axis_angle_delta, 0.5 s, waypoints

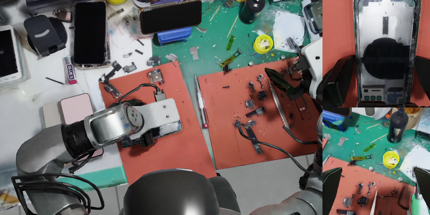R 306 -259 140, 70 37 -62, 42 -91 -7, 82. L 230 31 17, 4 -29 -96, -99 -15 0, 70. Camera 110 18 910, 17 -2 -99, -13 -99 0

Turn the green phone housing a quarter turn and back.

right position: 0.0 0.0 0.0
left position: 0.1 0.5 0.8; rotation: 0.44 0.16 -0.88 2.1; gripper: 5.9
